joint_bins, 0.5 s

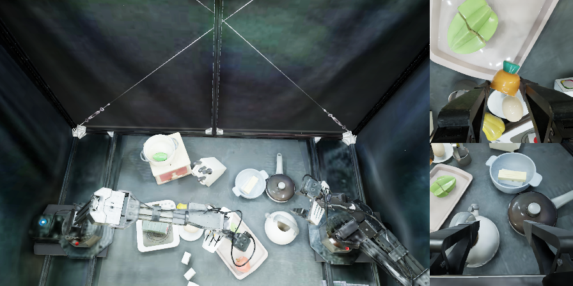R joints -57 -64 72 35 47 -46, 99 -297 137, 26 66 -70, 91 -42 -6, 59. L joints -2 30 -14 1 73 24, -8 -14 76, 2 0 -100, -89 45 -2, 33. Camera -222 1 1247, 44 0 -90, 2 -100 2

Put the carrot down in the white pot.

128 128 128 128 128 128 255 143 94 147 138 135 68 0
